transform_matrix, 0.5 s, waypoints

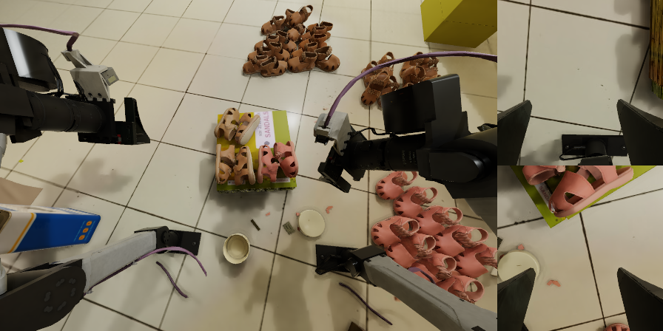R 251 -171 225, 28 49 -83, 92 -39 8, 83. L 275 357 269, 50 3 -87, 1 -100 -3, 87. Camera 93 8 612, 34 7 -94, 9 -100 -4
right matrix: 0.285 0.916 0.282 0.251 0.779 -0.393 0.489 -0.171 0.559 0.080 -0.825 0.225; gripper: 0.083
left matrix: 0.868 0.005 0.496 0.275 -0.009 -1.000 0.026 0.357 0.496 -0.027 -0.868 0.269; gripper: 0.087

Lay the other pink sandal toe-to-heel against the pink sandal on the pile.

right matrix: 0.803 0.359 0.475 0.269 0.325 -0.933 0.156 -0.294 0.499 0.029 -0.866 0.263
left matrix: 0.867 -0.002 0.497 0.275 -0.014 -1.000 0.019 0.357 0.497 -0.023 -0.867 0.269; gripper: 0.086
